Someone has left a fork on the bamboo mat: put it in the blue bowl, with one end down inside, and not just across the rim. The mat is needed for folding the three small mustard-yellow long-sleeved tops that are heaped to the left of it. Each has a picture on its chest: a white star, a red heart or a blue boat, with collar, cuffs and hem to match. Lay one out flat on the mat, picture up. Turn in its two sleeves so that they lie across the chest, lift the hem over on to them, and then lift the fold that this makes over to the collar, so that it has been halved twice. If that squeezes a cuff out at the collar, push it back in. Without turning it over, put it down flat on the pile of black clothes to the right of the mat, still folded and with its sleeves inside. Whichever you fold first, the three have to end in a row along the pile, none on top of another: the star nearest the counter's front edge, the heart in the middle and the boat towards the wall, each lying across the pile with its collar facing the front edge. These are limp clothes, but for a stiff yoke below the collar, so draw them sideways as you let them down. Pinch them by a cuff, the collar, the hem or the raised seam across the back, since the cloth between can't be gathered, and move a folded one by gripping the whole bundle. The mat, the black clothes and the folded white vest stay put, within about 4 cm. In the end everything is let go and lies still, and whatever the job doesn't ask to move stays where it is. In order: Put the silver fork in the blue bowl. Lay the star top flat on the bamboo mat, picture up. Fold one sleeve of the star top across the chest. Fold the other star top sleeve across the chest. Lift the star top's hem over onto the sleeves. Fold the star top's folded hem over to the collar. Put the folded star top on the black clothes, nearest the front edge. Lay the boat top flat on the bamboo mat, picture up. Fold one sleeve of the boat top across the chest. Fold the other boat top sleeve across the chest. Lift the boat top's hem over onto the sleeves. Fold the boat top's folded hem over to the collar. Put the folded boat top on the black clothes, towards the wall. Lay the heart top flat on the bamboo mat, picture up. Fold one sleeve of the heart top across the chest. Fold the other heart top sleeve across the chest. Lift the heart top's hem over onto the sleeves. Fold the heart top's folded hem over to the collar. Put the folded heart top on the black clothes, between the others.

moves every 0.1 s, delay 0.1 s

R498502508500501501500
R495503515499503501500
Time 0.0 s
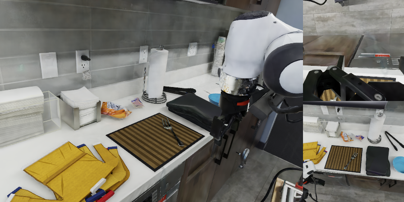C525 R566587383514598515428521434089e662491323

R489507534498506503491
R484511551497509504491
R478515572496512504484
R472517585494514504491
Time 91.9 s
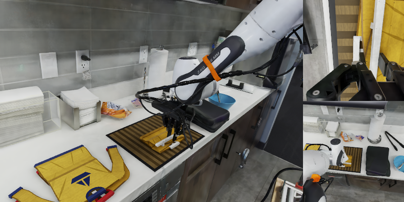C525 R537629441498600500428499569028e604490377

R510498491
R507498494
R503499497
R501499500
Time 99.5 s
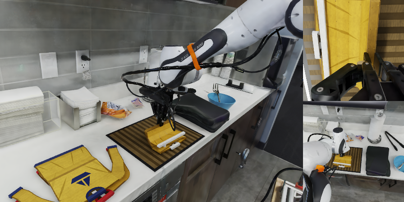C525 R524620453497600499429499570013e598494381

R549499454
R545511458
R541517461
R536515466
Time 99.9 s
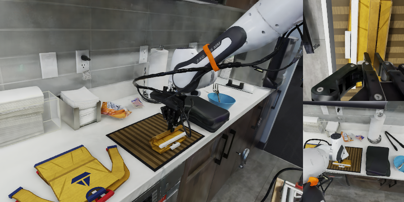C525 R536622442499600497428501570013e606489375

R533510470
R523501479
R519498483
R515499487501501498514
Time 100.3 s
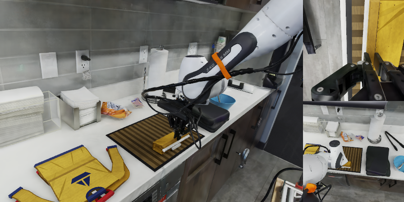C525 R542626436498600499428499569013e609487373

R511499491501501498510
R508499493501501498510
R504497498
R500497501
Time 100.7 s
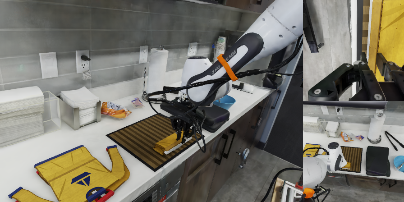C525 R545626433500600499428500569023e611486371

R499497502
R498497503
R497497503
R497498503
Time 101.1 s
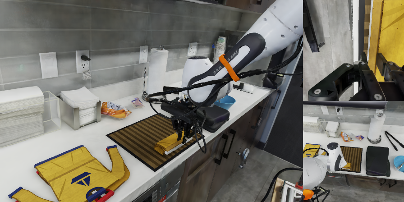C525 R546626433500600499428500570023e612485370

R497498502
R498499502
R498491502
R498483502
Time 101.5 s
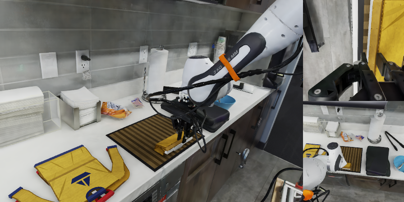C525 R545625433500600500428500570023e612485370

R498479501501500501507
R499479499501500501507
R500484498502500502519
R501490496503500503515
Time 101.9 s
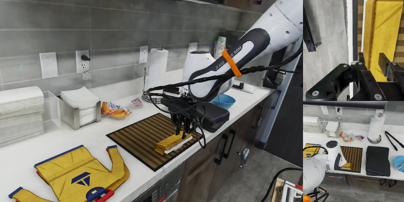C525 R544620435497600502428497570032e614484368

R502495495504500504526
R502497495506500506518
R502498495506500507529
R502498495506500507524
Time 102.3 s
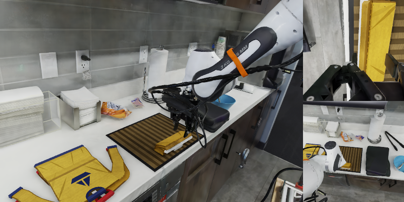C525 R543618435493600507428491569055e617483366

R502497495506500507530
R501497496506501507521
R502498496504501505513
R502499496503500503505
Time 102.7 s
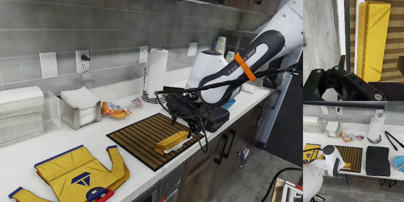C525 R542617435487598513429482568087e619483365

R503499496
R502500497
R502500497
R502501498
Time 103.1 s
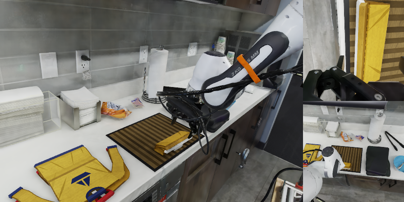C525 R543617434485598514430479568089e620482364

R502501498
R501500498
hold
hold
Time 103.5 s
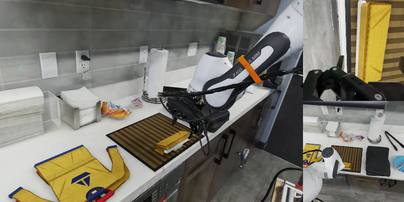C525 R543617434485598514430479568089e621482364

hold
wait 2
R501501502
hold
hold
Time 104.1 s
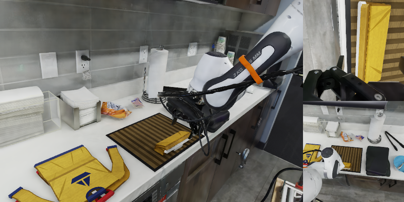C525 R543617433484598515430479568089e621482363

hold
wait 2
R497507505
R494514509
R492525511
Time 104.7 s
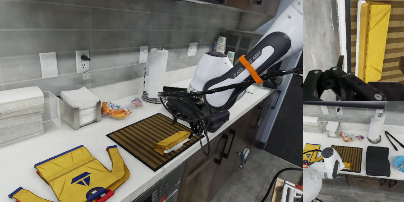C525 R543617434484598515430479568089e620482364

R491534512
R489540512
R488543513
R488540512
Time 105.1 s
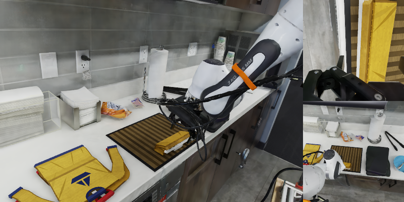C525 R542624435484598515430478568089e615484368

R488535512
R490524510
R491515509
R493507507
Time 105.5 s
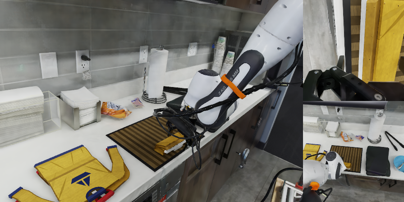C525 R541633436485598515430479568089e608488374

R494503506
R495502506
R495502505
R496503504499500500460
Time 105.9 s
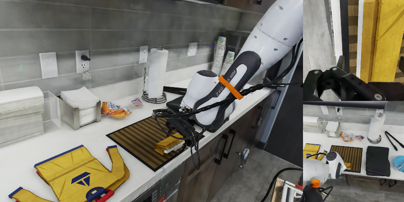C525 R540634437485598515430479568089e606488375

R497503503499500499460
R499503501499500499460
R500502500499500499460
R501500499499500499460
